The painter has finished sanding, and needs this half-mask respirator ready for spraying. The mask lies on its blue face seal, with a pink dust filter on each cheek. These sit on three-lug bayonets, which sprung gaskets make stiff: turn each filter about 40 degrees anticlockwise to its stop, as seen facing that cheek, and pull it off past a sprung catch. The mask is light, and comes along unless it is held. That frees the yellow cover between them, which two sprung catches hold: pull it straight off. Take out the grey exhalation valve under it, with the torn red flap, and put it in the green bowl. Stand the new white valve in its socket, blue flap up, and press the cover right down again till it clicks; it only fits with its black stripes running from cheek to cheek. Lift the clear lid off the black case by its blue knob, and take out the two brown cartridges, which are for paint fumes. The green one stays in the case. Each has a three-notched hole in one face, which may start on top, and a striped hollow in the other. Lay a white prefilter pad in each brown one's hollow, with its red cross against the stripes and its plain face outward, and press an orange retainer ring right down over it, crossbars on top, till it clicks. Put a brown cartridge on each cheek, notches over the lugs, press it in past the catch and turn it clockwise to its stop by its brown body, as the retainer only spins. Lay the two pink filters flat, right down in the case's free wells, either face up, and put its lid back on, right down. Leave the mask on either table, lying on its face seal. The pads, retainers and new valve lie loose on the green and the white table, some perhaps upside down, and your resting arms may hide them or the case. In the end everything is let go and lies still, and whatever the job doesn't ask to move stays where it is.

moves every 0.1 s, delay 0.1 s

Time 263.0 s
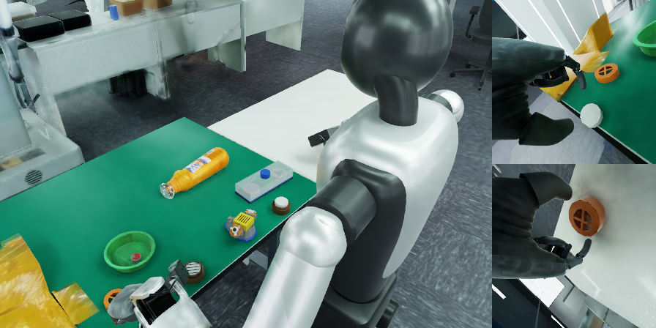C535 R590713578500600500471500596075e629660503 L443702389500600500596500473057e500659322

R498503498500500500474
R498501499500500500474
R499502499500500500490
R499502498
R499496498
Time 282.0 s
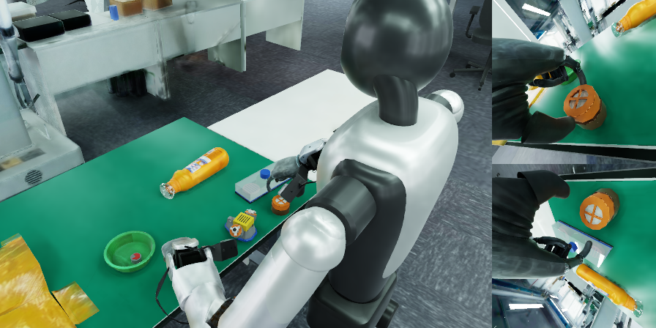C535 R535698494498600503406497534083e623664497 L467706427496600502561504421054e495662343

L501506500499500499522
L501503499499500499522
L500501500500500500511
hold
L500480500500500500513
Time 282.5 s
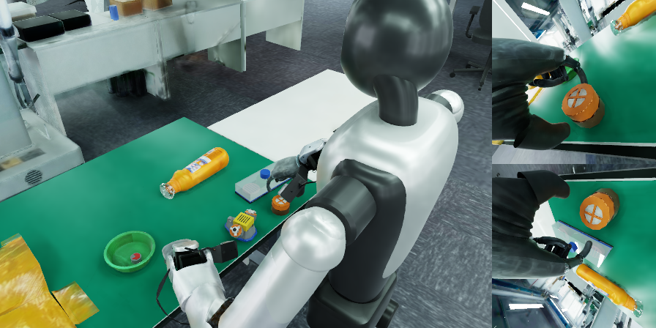C535 R535698494498600503406497534083e623664497 L468708427497600502561504421070e495662344

L500460500500500500513
L496470500501499501506
L496490500
L499499499
hold
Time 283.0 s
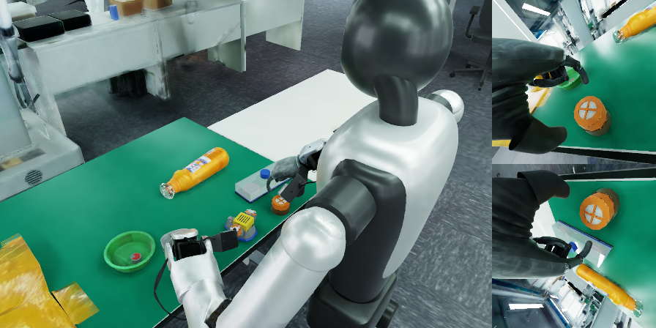C535 R535698494498600503406497534083e623664497 L468698427497600502561504421080e493661343

hold
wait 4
L501515501499502498500
L502530502498503496500
L502522501498502498500
L501509502
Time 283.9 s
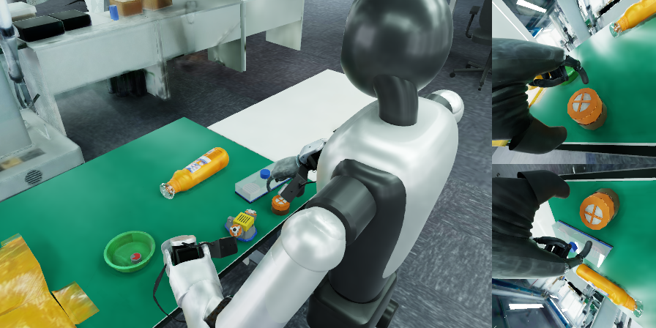C535 R535698494498600503406497534083e623664497 L468706426500600500560500420081e493661344

L501507503
L502509502
L502509502
L502510501
L502510501
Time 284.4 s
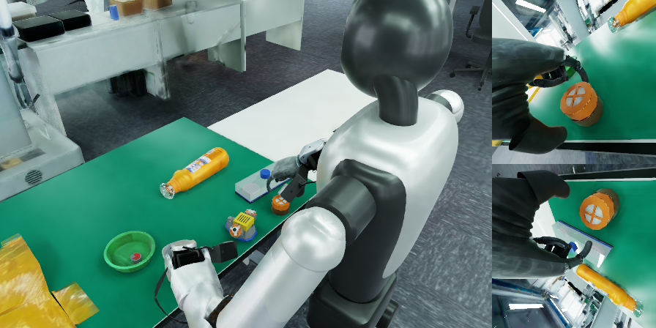C535 R535698494498600503406497534083e623664497 L468710427499600500560500420081e494662345

L502506501500501499471
L502502501500501499471
L501500502500500500490
L501500502
L501480501
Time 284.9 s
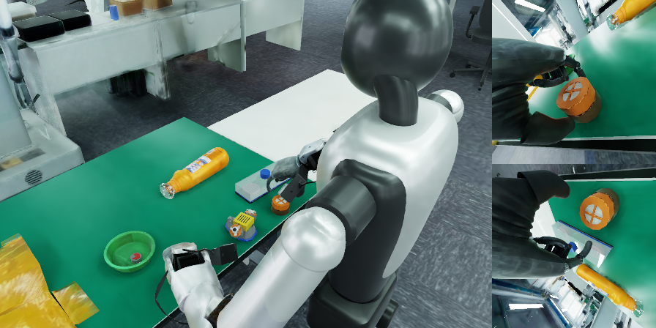C535 R535698494498600503406497534083e623664497 L468711427500600500560500420058e494662345

L501460501
L497470501
L497490501
hold
hold
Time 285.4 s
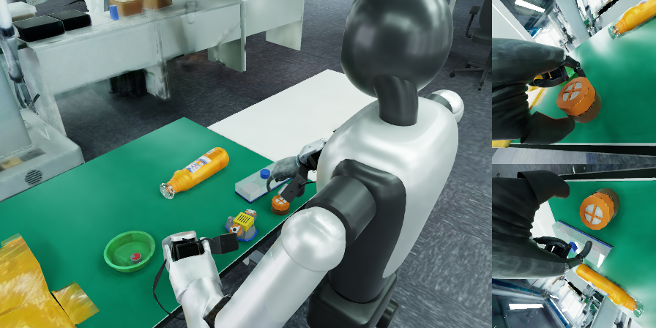C535 R535698494498600503406497534083e623664497 L469702427500600499559499419058e493661344

hold
R498500498500499501500e499500500
R492500493498496503500e496501498
R485499487496493506500e492502496
R479496481495491508500e488504493
R476495476494488509500e485504491
R474494472494485511500e483504490
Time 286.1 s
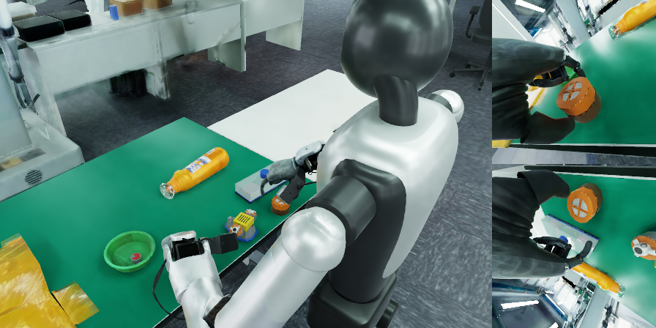C535 R528697486487599495403488521083e619665495 L469701427500600500559500420058e493661344

R476493470494483511500e482504490
R479493468495482510500e482503489
R482493469496483510500e482502489
R486494471497484509500e484502490
R490496474498485507500e486501491
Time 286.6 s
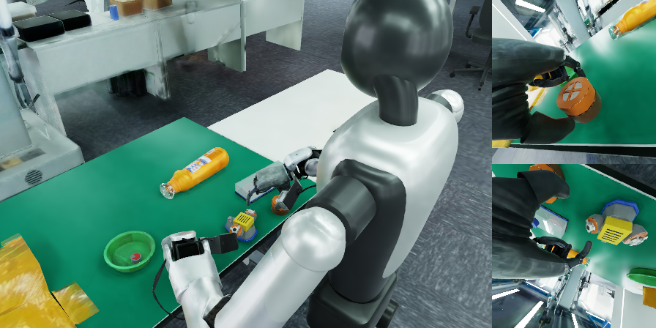C535 R518694471473594481405471492083e612667490 L468701427500600500559500420058e493661344

R494497480498488505500e489501493
R496498488499493503500e493500496
R498499495e497500498
R499499498
R499499498
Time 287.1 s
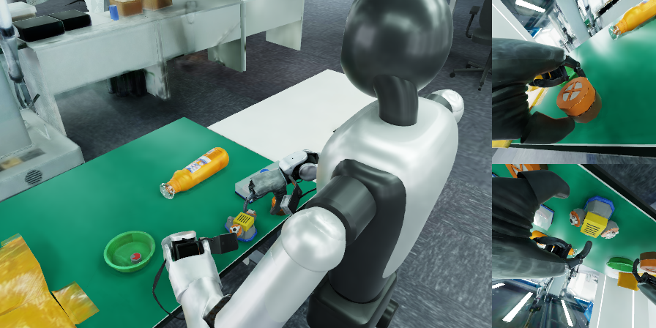C535 R516693466470593476408466482083e608667488 L468701427500600500559500420058e493661344

R499499498
hold
hold
L507500507504500498500e504502501
L525498524513496493500e515508505
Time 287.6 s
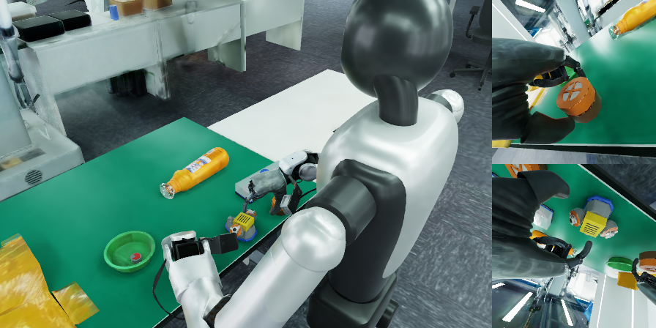C535 R516693466470592476408466482083e608667488 L469701428501600502560501420058e496662345

L545494541521491486500e530515510
L556489547525486480500e540518513
L553485543525481477500e544516513
L541487532519481478500e540512511
L527493519511488484500e527507507
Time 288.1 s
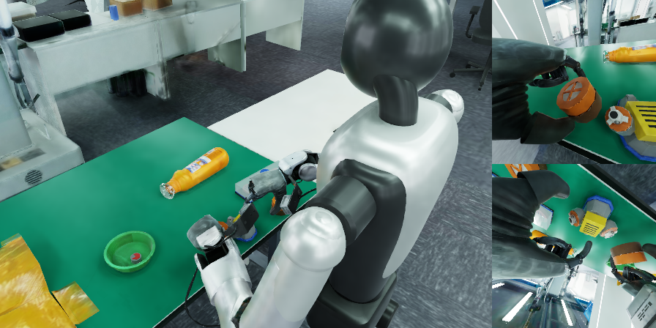C535 R516693466470593476408466481083e608667488 L490695448524586544582507443058e508668349

L513498507504495493500e512503503
L505500501
L503500501
L502500501
L502500501
